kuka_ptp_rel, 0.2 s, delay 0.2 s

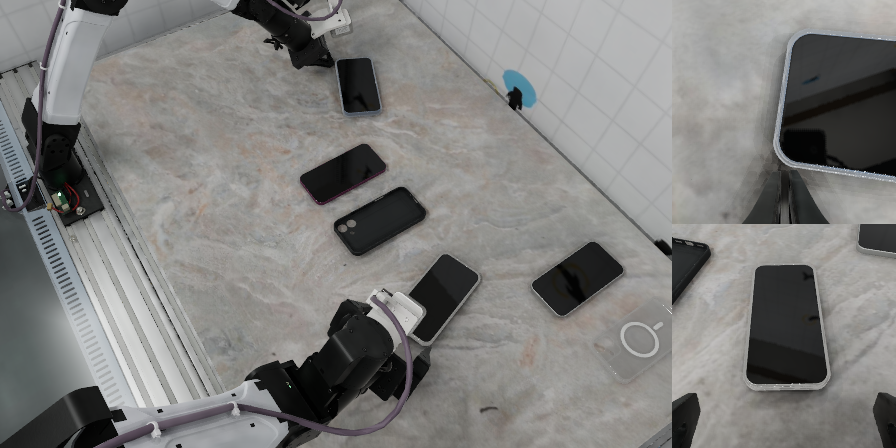R joints 4 64 14 15 -12 -6, 306 -256 70, 80 24 -55, 29 -96 0, 91. L joints 1 126 84 -12 10 18, 538 296 14, 58 -15 -80, -31 -95 -4, 4. Camera 69 -465 832, 29 45 -85, 84 -54 0

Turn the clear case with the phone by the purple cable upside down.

R: GRIP(92.0)
L: PTP_REL {A1 -0.46, A2 -1.91, A3 1.47, A4 -2.35, A5 -2.07, A6 -0.64}
L: GRIP(44.3)
